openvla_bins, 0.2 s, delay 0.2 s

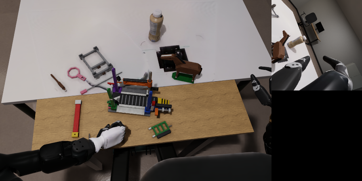R 379 -58 648, -59 -71 37, 35 -65 -67, 26, tips -1 92 171, -1 139 178, -14 100 120, -32 100 120, -50 102 118. L -87 147 853, -8 -38 92, 99 10 12, 41, tips -1 94 166, -5 149 175, 7 102 116, 26 106 115, 44 111 111. Camera 872, 0 -45 -90

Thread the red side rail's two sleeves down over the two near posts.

128 128 128 128 128 128 77 128 128 128 128 128 128 128 128 128 128 128 128 128 128 128 105 127 126 114 128 119 126 128 128 128 128 128 128 128 128 128 128 128 128 128 128 128
